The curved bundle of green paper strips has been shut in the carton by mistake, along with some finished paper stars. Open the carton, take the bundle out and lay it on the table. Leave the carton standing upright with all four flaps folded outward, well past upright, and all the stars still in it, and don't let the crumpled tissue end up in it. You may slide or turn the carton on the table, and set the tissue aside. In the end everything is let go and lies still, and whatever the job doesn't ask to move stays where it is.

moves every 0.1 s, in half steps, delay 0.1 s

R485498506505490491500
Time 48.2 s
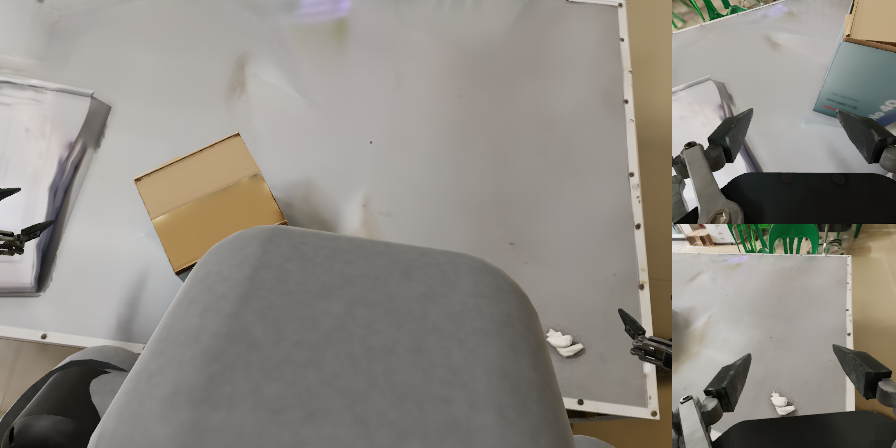C569 R627716302481559579597501523089e586678169 L380718344552559562576501435088e386673220

R469498512510482483500
R446500517515470474500
R434500520520462467500
R428500521522460467500
R428500523520462467500
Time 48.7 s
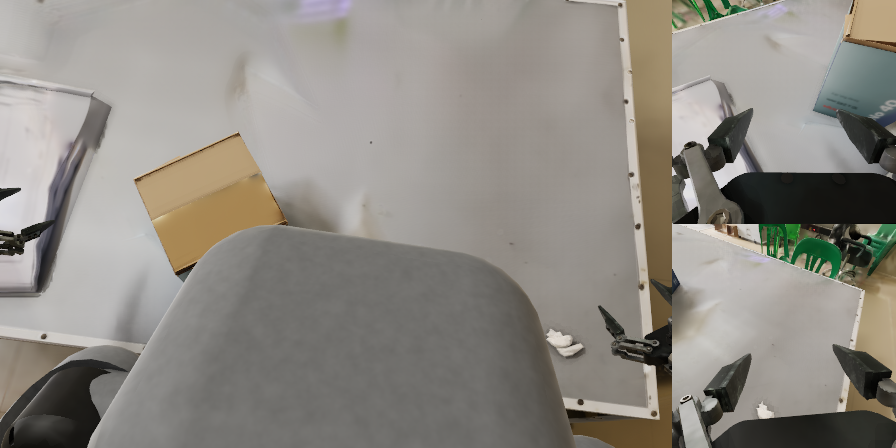C569 R616715307474552581584471546089e585678169 L380718344552559562576501435088e386673220

R428498523520462467500
R427494525522460465500
R429496527524460465500
R427494527524458465500
R427494525522460465500
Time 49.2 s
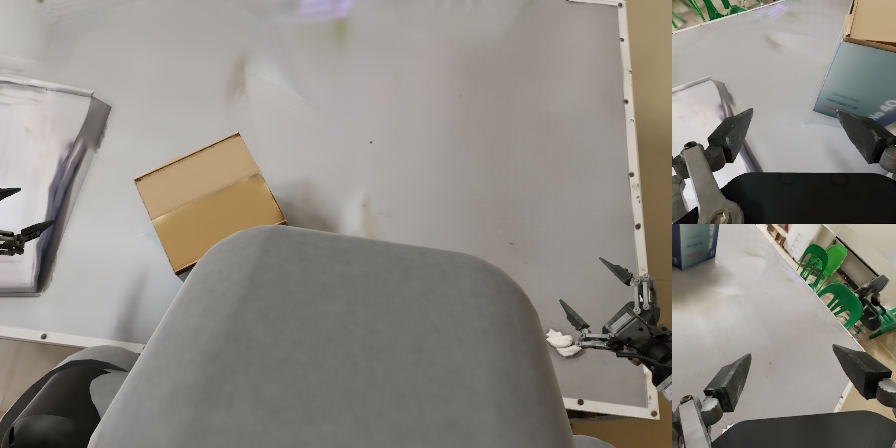C569 R598714312461547579548437561089e586680171 L380718344552559562576501435088e386673220

R427492527522460467500
R425492528522460467500
R427492529524460465500
R423490530524458465500e534510530
R423488528524458465500e546502530
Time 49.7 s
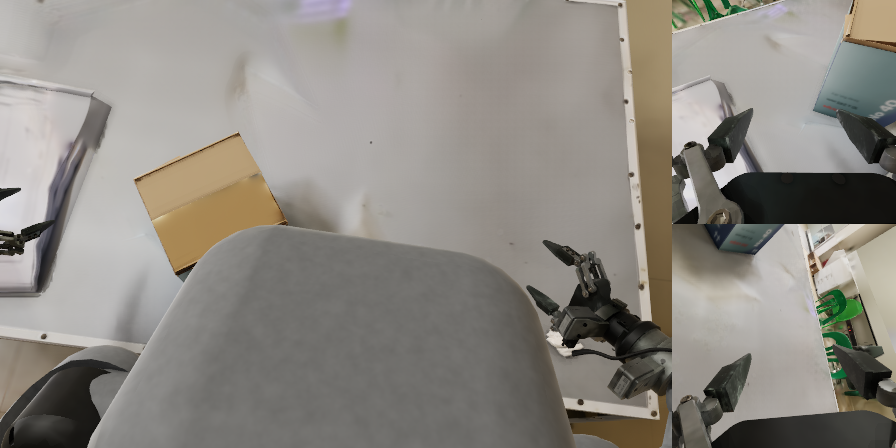C569 R581713319450547573501416555089e592683178 L380718344552559562576501435088e386673220

R420492524522458465500
R419492526522460467500
R403490530516458484500e610458555
R389494530508456501500e612466585
R389500534505458507500
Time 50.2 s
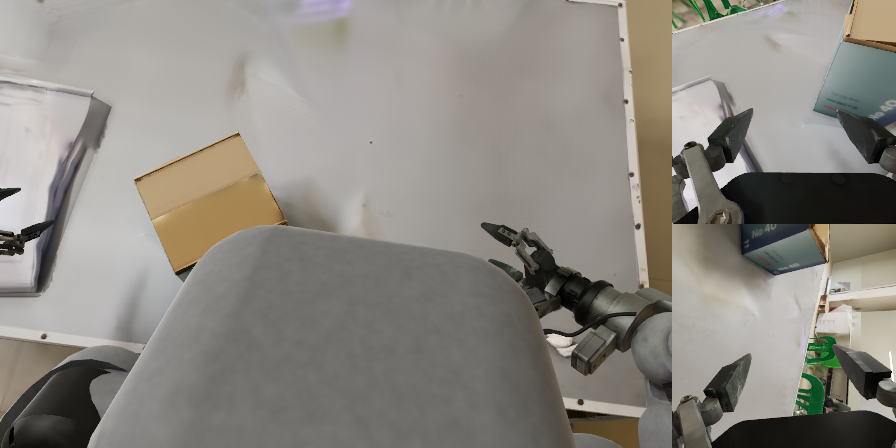C569 R558710327435546560467411533089e611679192 L380718344552559562576501435088e386673220

R386498537504460512500
R382494541504460512500e583478647
R382496541504458512500e580464665
R386500539503458510500
R386500541503460510500
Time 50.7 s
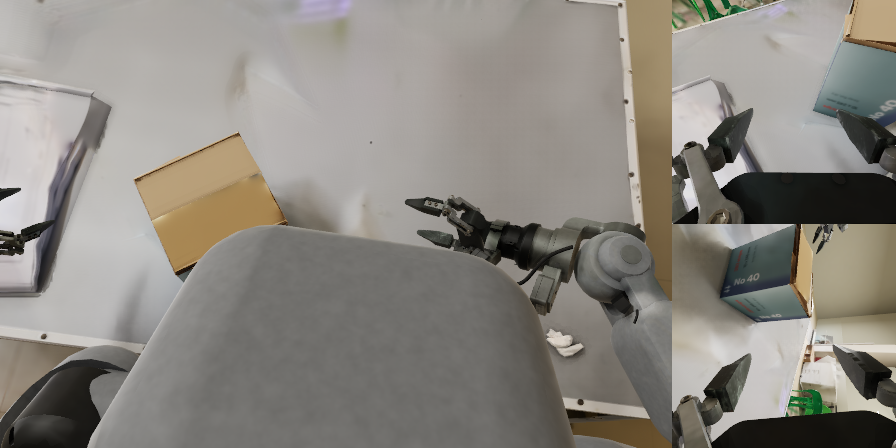C569 R525708337411533531471406517089e629671232 L380718344552559562576501435088e386673220

R385496545505460509500e520436707
R385500545505458507500e500410724
R379502548505456507500e467390744
R373504550507452507500e422372760
R378508552507452505500e379362755
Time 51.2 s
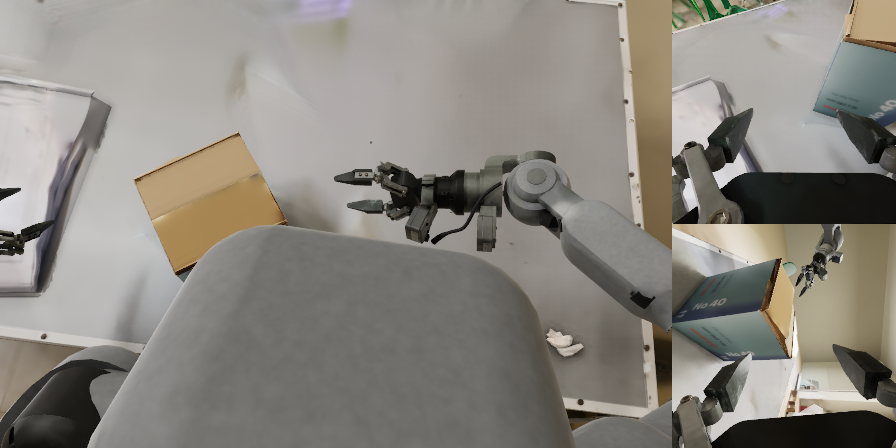C569 R499704345402520505480402506089e625658274 L380718344552559562576501435088e386673220

R386514551508454503500e332362733
R419520543508466497500e343396663
R449524531507478493500
R480518517503490496500
R495512507e476486515
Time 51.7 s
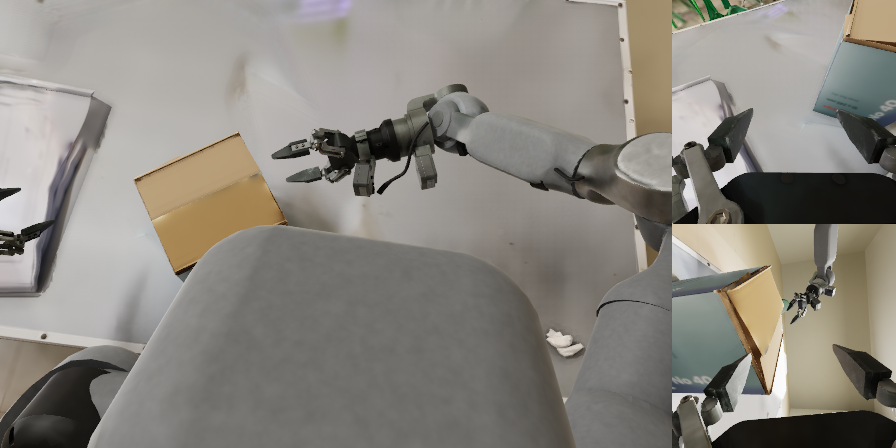C569 R478704353403516480484401497089e599638310 L380718344552559562576501435088e386673220

R504506501e495488505
R502504500
hold
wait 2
R480506503501500492500
R459508507502500486500
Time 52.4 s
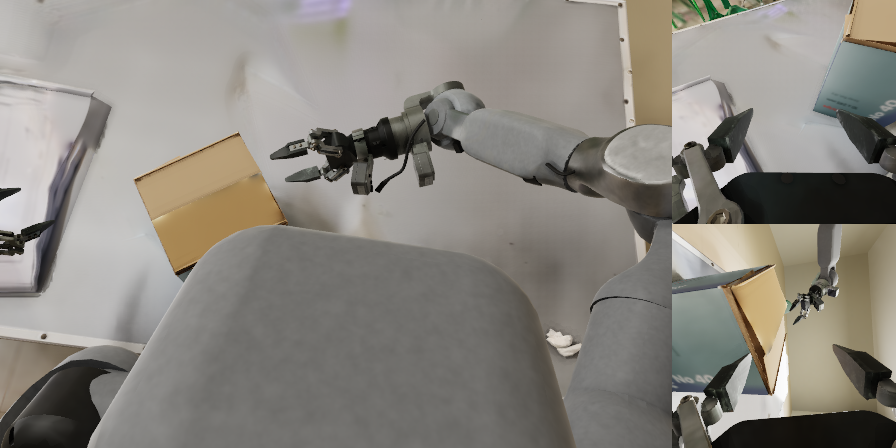C569 R478706354404520481481402497089e595636312 L380718344552559562576501435088e386673220

R447500497503498492500
R452500490e464482517
R456500487e466486514
R460502485
R476484487
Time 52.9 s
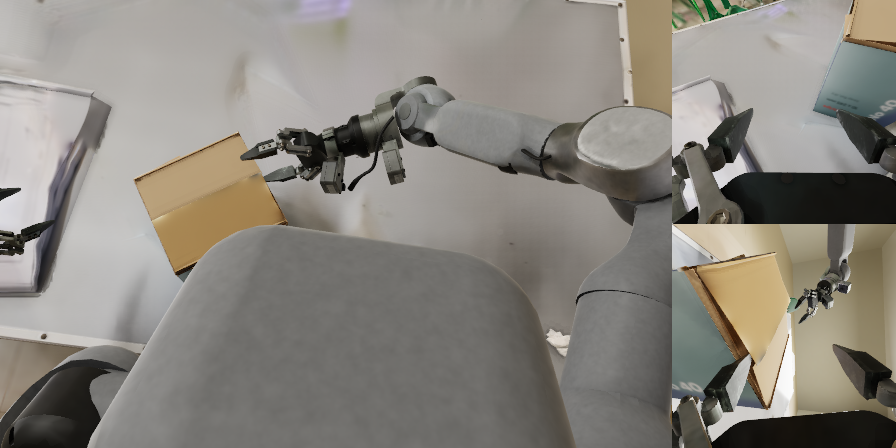C569 R465706352405524480477403496089e590631315 L380718344552559562576501435088e386673220

R492468487
R508446483500498500500
R515432472500496500500
R522428455502494500500
R529430442502492500500
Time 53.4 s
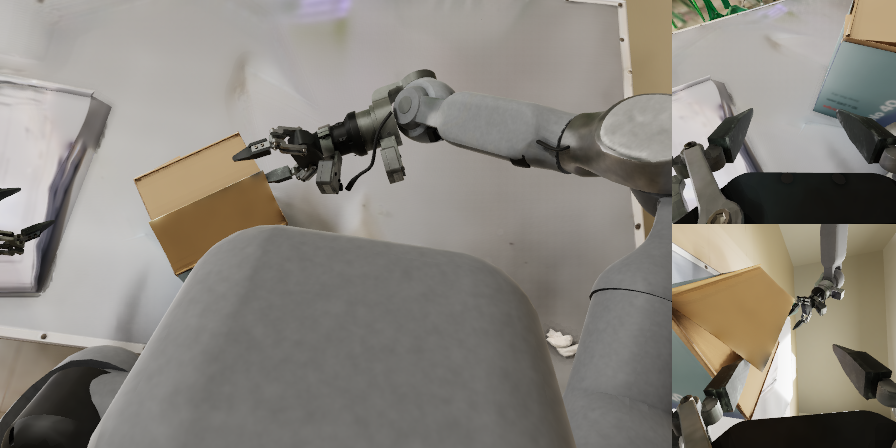C569 R468695346406525478476403495089e594623313 L380718344552559562576501435088e386673220

R536446431494496497500
R539464423487500492500
R542496416472504483500e528432470
R542516416461510481500e515434476
R541550424461512479500
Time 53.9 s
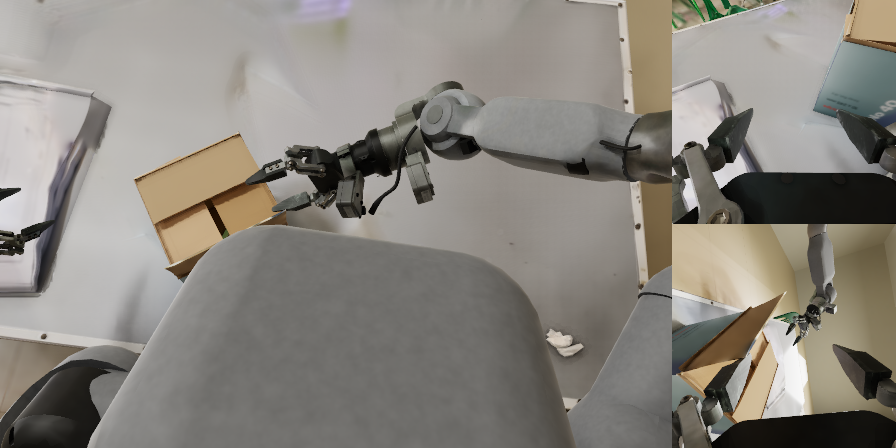C569 R478690327407530476466408518089e602609307 L380718344552559562576501435088e386673220

R536568435461512479500
R525568457468510484500
R516560470474506489500
R503516492483504494500
R493474511494502497500e501486496
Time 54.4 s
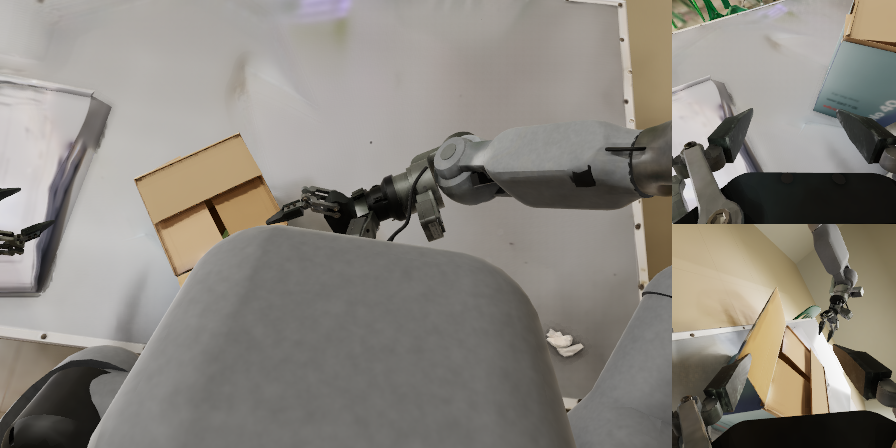C569 R482702319409534476459419541089e601605307 L380718344552559562576501435088e386673220

R478464533503512496500e506472487
R463470541507526493500
R451486545511538489500
R442496550514546484500e488476500
R439502544514546484500e483494508
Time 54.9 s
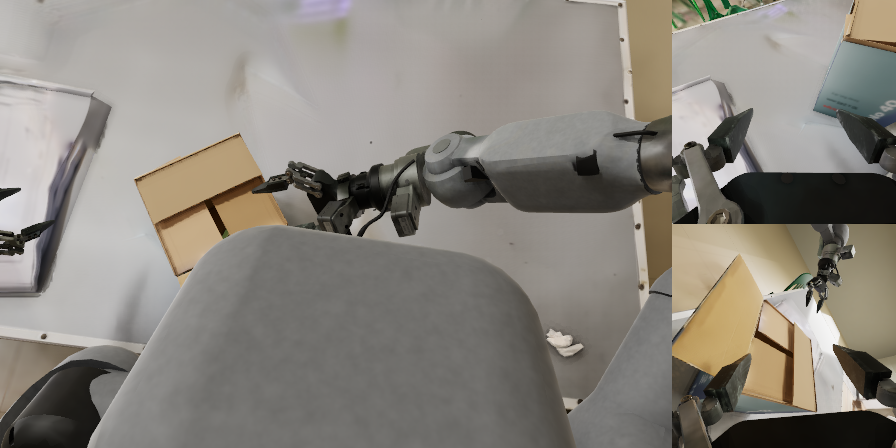C569 R474700335411545507463420547089e598600307 L380718344552559562576501435088e386673220

R433494541512546486500
R437498530511544489500
R444498519511540489500e456544536
R446508517507524493500e468562532
R438510518502510500500
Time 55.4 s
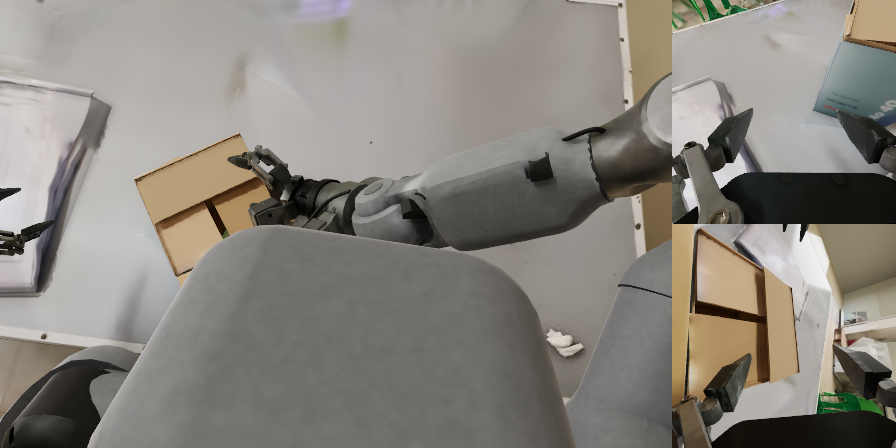C569 R461702347428553545472418551089e589605313 L380718344552559562576501435088e386673220

R455522526
R462526519e482554516
R479516511e499542508
R490504503
R494494503
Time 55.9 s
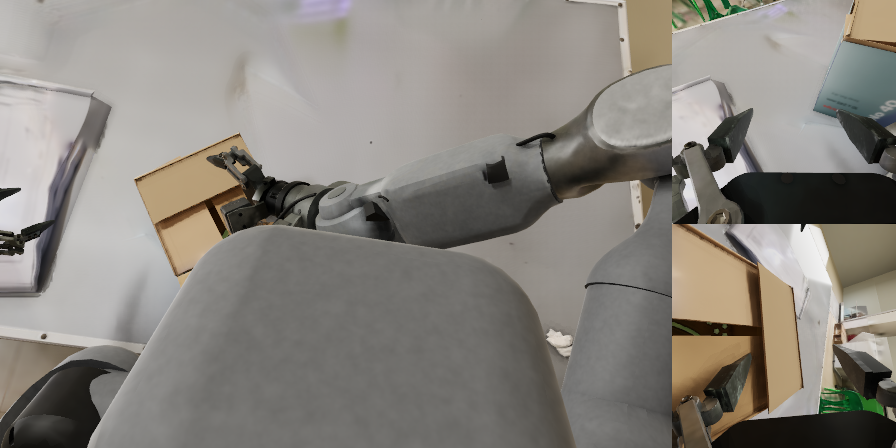C569 R456707350429553546473419551089e585614316 L380718344552559562576501435088e386673220

R496494502
R496494502
R496494502
R496494502
R498496500
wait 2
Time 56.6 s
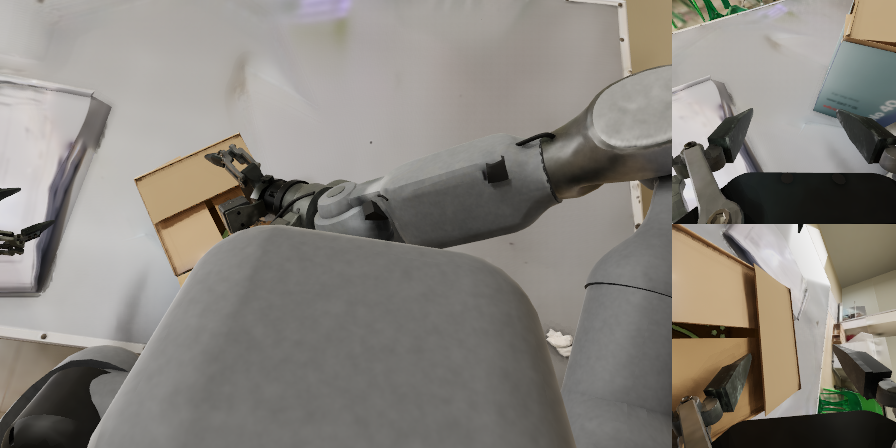C569 R455706350428552546473418551089e584615317 L380718344552559562576501435088e386673220

hold
R487510508
R472518516
R466522518e481546510
R466522518e487552508
R472514518
R476504517
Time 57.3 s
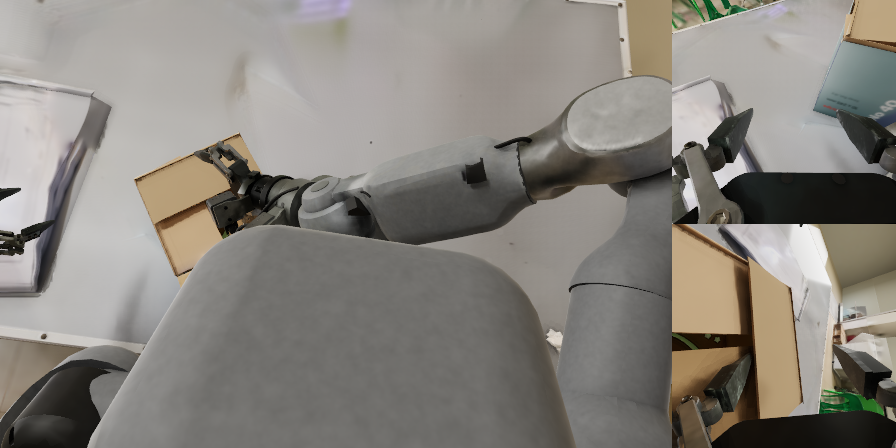C569 R448710355428552546473418551089e582621318 L380718344552559562576501435088e386673220

R490486515
R504474514e521508493
R499448520502502504500e527504492
R487430522505502505500
R468422530509498507500
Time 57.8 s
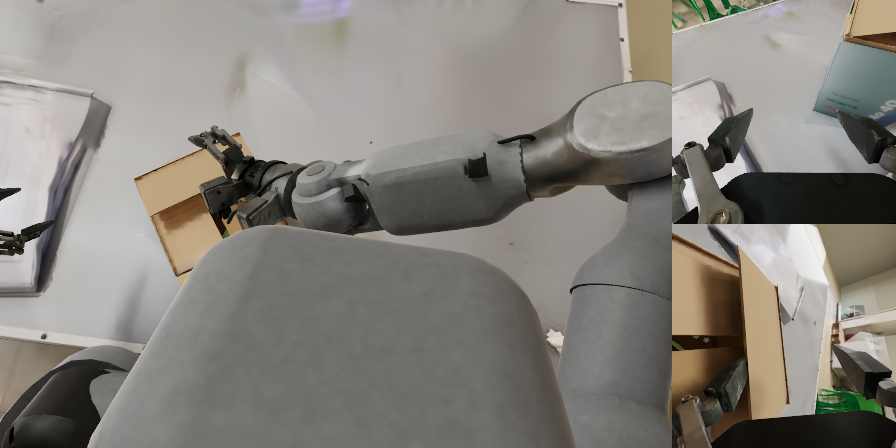C569 R447702359428551547474417550089e582623318 L380718344552559562576501435088e386673220

R457420544513498508500e490500503
R449438561515498508500e479522507
R445454572513500510500
R450484579513500508500
R452504585515498508500
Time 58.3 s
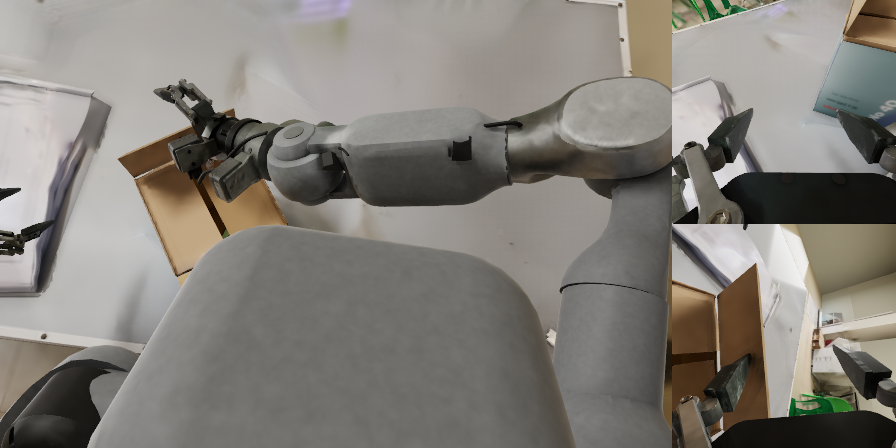C569 R434688374424539551480410539089e576627319 L380718344552559562576501435088e386673220

R460536582513498508500e460586505
R467566575513500506500e460608499
R475582556505504507500
R479582541
R496532513
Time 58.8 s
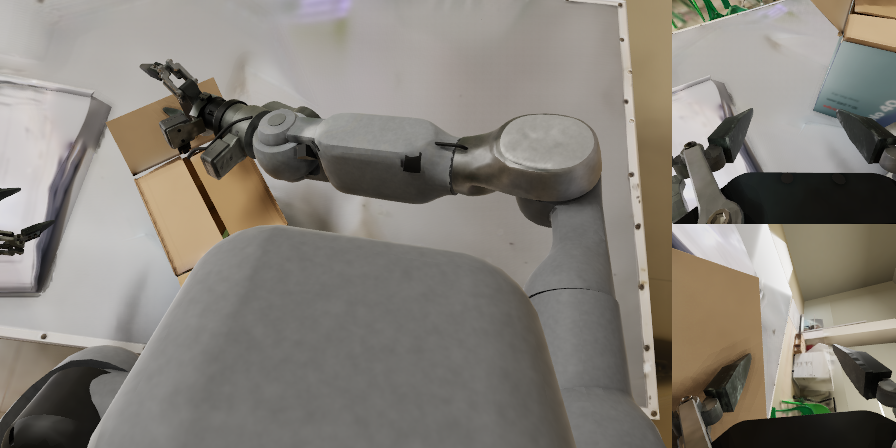C569 R425701390421530553482405526089e569645319 L380718344552559562576501435088e386673220

R509480493493504507500
R517456462506490497500e546492494
R529474440511480491500e558486495
R546492416514472484500
R557504396519464477500
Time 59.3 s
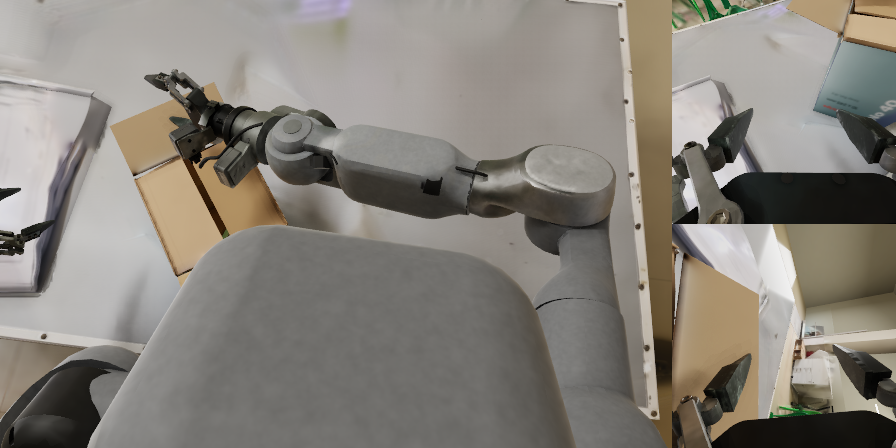C569 R432697380417531546476405520089e579652314 L380718344552559562576501435088e386673220

R564514383521460475500
R566518383521460475500e582464477
R564518383519462475500e575470472
R562512385517464478500
R552512401519464477500
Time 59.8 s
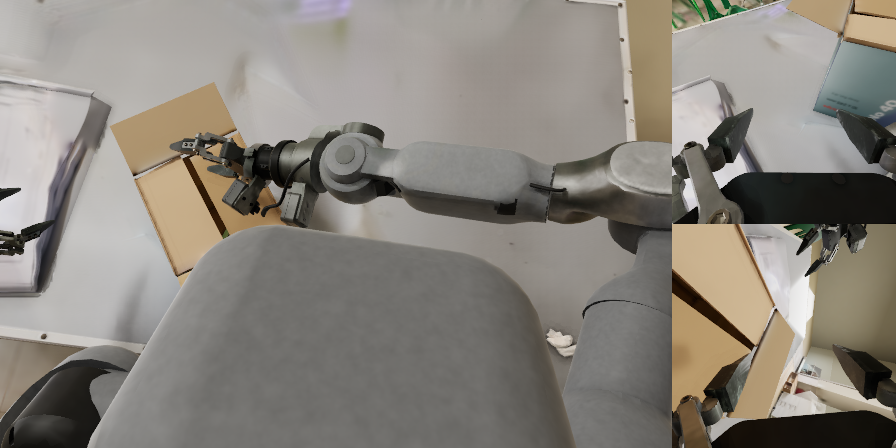C569 R447699350413543523454412490089e597642310 L380718344552559562576501435088e386673220

R546518416517464478500
R528522438510478487500e519486490
R515526456505490493500e513510490
R494534470
R478536489
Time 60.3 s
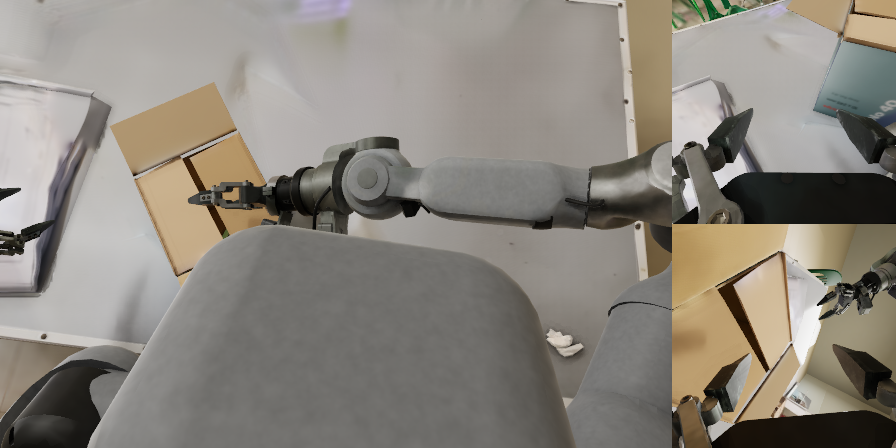C569 R452704337414550513449419473089e602637308 L380718344552559562576501435088e386673220

R485530496
R497518494
R502508498
R502508498
R502508498
R501508496
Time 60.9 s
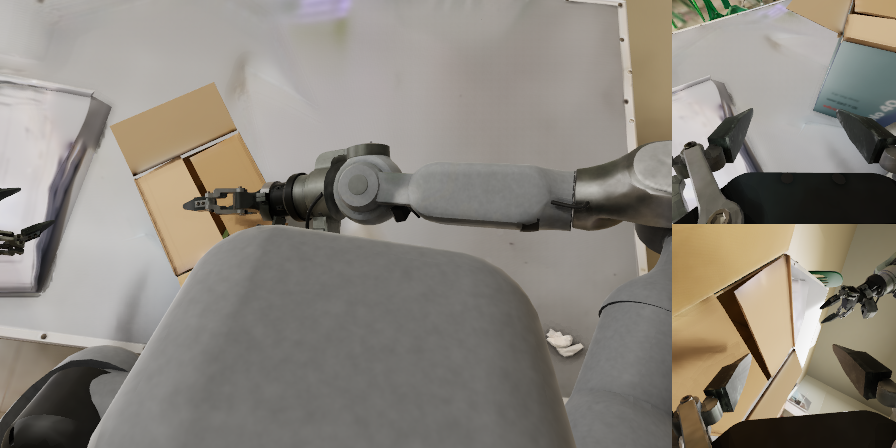C569 R450707337414550512448419473089e600639309 L380718344552559562576501435088e386673220

R499506496
hold
hold
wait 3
R484508502
R470518504
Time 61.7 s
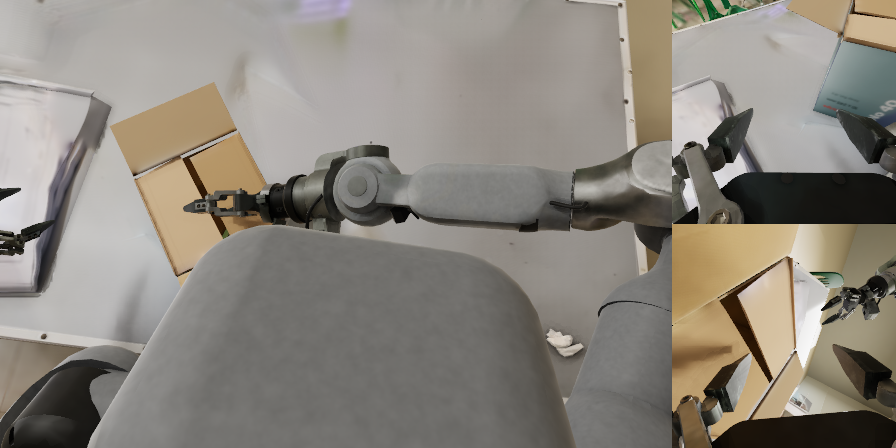C569 R448709336414550512448419473089e598641310 L380718344552559562576501435088e386672220

R462522503
R464524505 Le485470492
R468518502e474532505 Le483464490
R472512502e480532503 L499506494
R483492496
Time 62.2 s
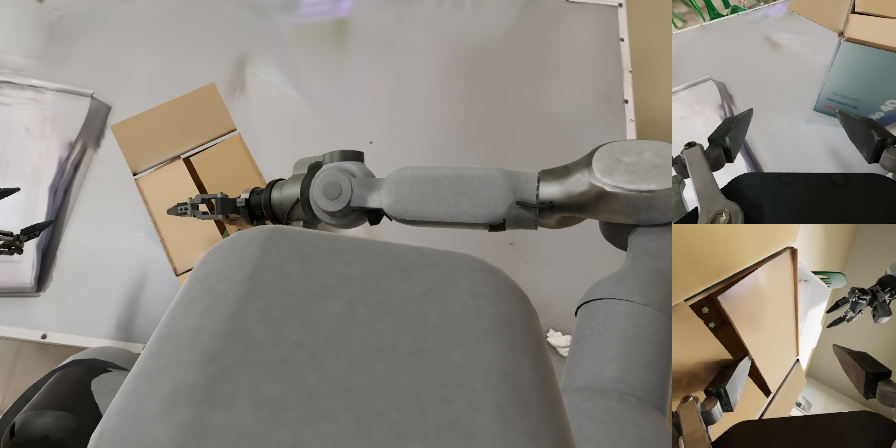C569 R441713337415550512448419473089e592644312 L380719343551560561576501435088e384669219

R496482486
R494458487 Le487472494
R487436494 Le485468494
R464416501499502510500e494506501 L500504498
R446410503496502515500e482522502
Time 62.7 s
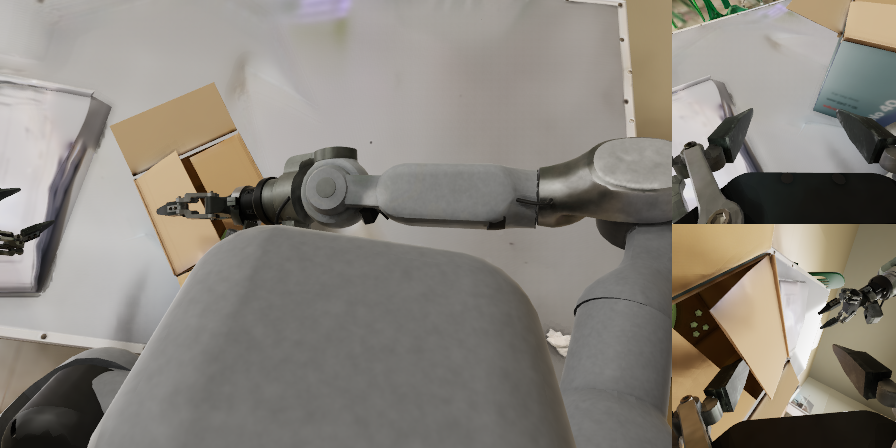C569 R438704336414550513448418474089e590645313 L380719343552560562576501435088e383666218

R424422491494500517500
R414438489496502517500
R410468473494502517500 Le490478497
R410488459492502517500e437568498 Le490478497
R420522458492502517500e442586485 L499502496
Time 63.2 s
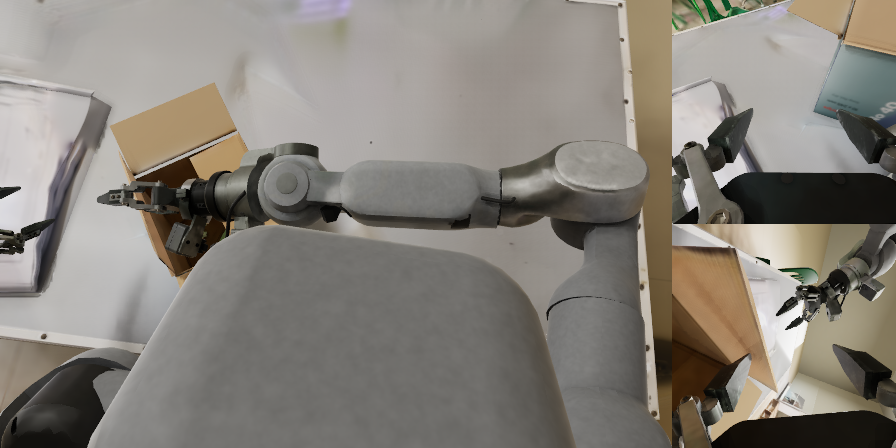C569 R418693331409539512460411479089e579653314 L380719344552560562576501435088e382664218

R426542461490502517500
R450554474493500509500
R469556480
R506512497e506530483
R531472506498502500500e534516486
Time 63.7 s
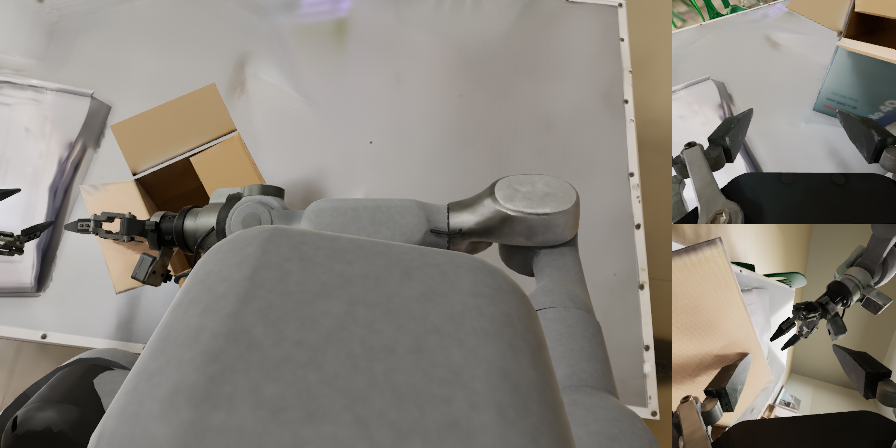C569 R408704324406533510466408482089e573665311 L380719343552560562576500436088e381663218

R566454514497508504500 L518488502507510507500e494484497
R592464508498508502500 L534478502516520512500e495482493
R616478507498508500500 L555468501523532519500
R624476508498510500500e618500447 L566462500525538525500
R628478508496510501500e618502432 L575454501528542527500
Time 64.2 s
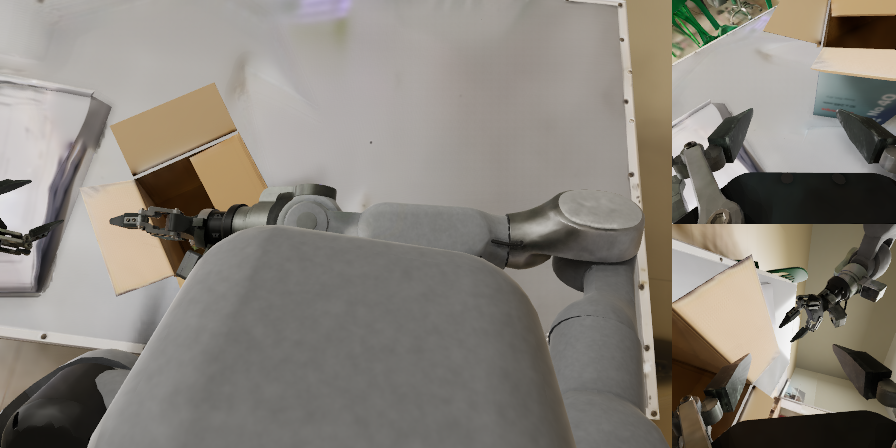C569 R435697326407533516465407488089e596665301 L392711344557558559556525421088e381661217

R626478504496510502500 L574454499530542526500
R626480506498510502500 L575458501530542526500
R626482504496510501500 L575462501529542524500e492488503
R624484506496510501500e597478405 L577466500529542524500e491488507
R622484509498510500500e588478396 L574474499530542526500
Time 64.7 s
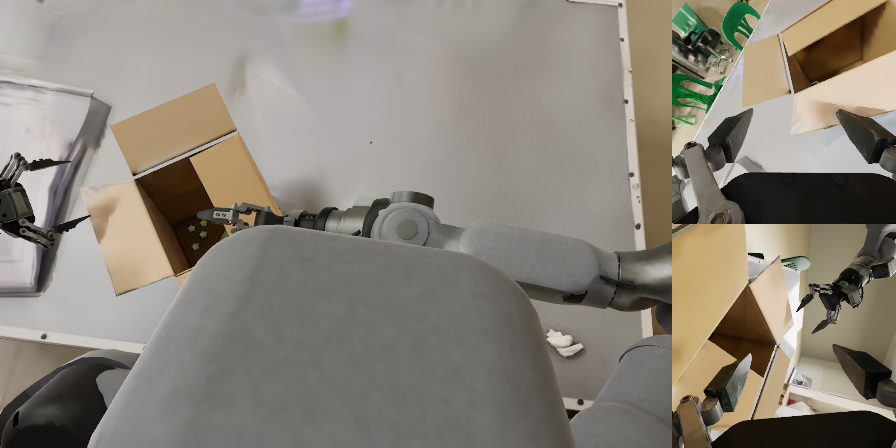C569 R467695327409534522464407494089e622659281 L410702344564557551514556419088e380660218

R624488508498514500500 L581476500530542526500
R624490508496516501500 L587478503530542526500
R626494506494520501500 L593486502532544526500
R628496508494526499500 L595492502532544526500
R628500506492526497500e545452375 L593498502529544524500
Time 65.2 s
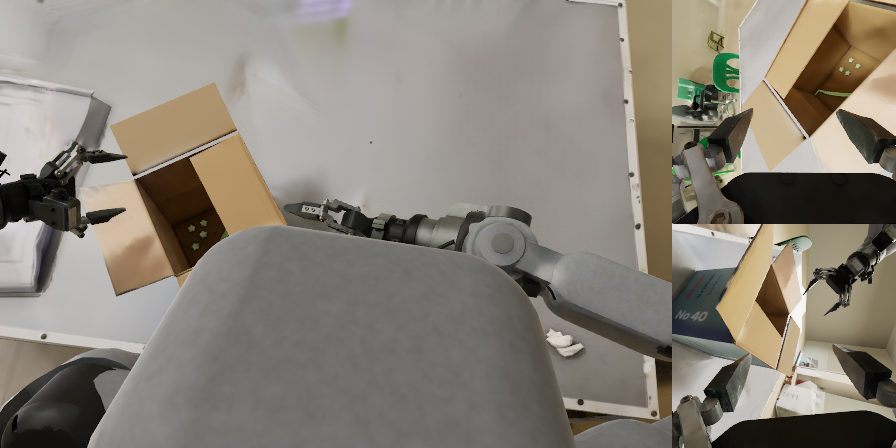C569 R495695328413535534464407504089e637649256 L429699344567561542473573437088e377658223

R628502506492526499500e533448379 L591502503529544524500
R630504508492528499500 L575508501527540523500e450396537
R630508504492528497500 L563508500527536521500e429314547
R624506504492526497500 L565536492514528518500e451362557
R620508505492524497500 L573552489501516508500e475438560
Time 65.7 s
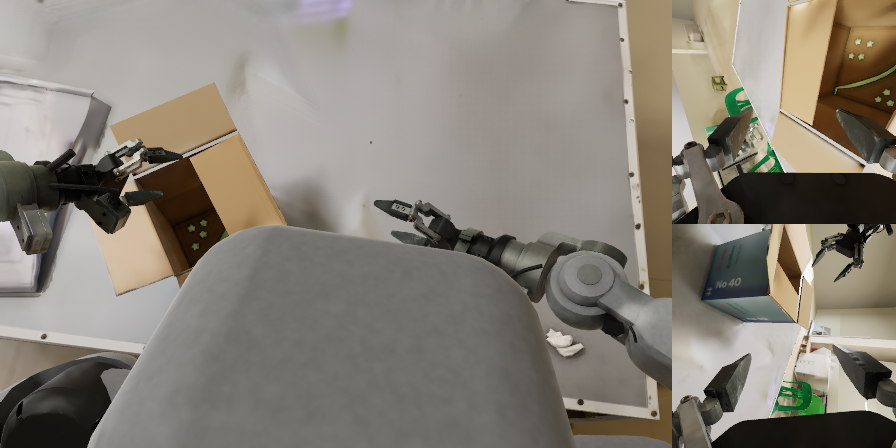C569 R528697330424540551466408520089e644635231 L446701347567565537444576468088e370644232

R591504505494518499500 L548552496498506502500
R569504503496514499500 L527550503
R534502502498506498500 L510530503
R512502500 L502510502
L499500504
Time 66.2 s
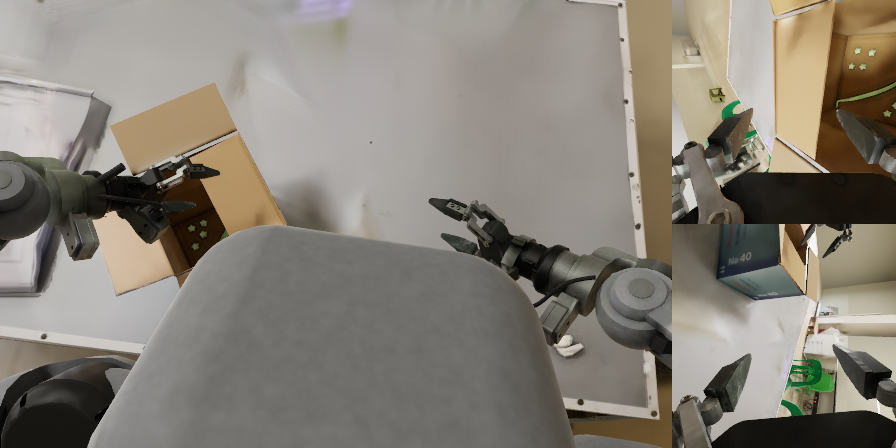C569 R542698330429543556467409527089e644626220 L454710346567566535442575469088e367636242

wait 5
L515510506
L528520511
L531526508
L529526508
L523518509
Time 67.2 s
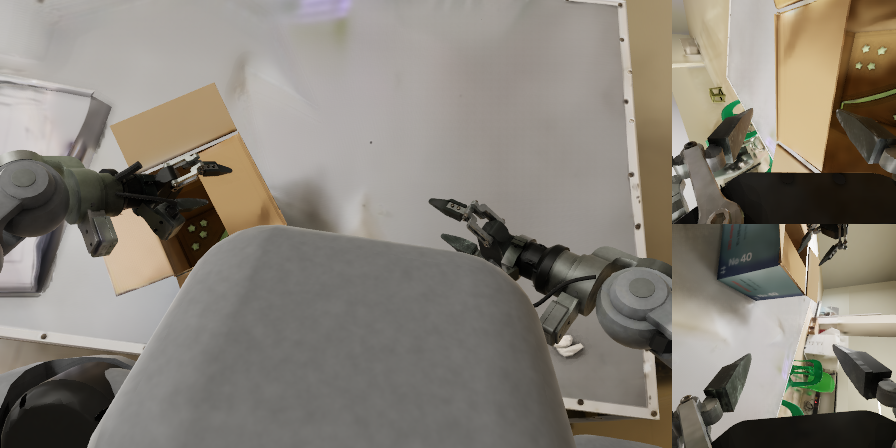C569 R542698330429543556467410527089e644626220 L459714349567565535442576469088e366634248

L519508508
L513486506
L508468503
L515440508
L524424511
